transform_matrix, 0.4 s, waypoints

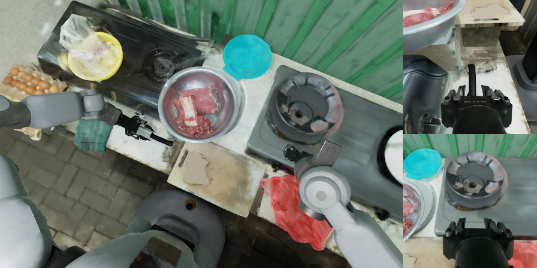R 478 -239 221, 47 1 -89, 0 -100 0, 46. L 353 284 -68, 4 -69 -72, -100 -2 -4, 41. Camera 237 -18 988, 20 10 -97, 42 -91 0
right matrix: 0.885 0.005 0.466 0.478 0.002 -1.000 0.005 -0.239 0.466 -0.004 -0.885 0.221; gripper: 0.046
left matrix: -0.007 -0.999 0.043 0.353 -0.725 -0.025 -0.688 0.284 0.689 -0.036 -0.724 -0.068; gripper: 0.041

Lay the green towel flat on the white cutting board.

right matrix: 0.885 0.004 0.465 0.478 0.002 -1.000 0.005 -0.239 0.465 -0.004 -0.885 0.221
left matrix: -0.010 -0.999 0.042 0.351 -0.720 -0.021 -0.693 0.283 0.694 -0.037 -0.719 -0.046; gripper: 0.042
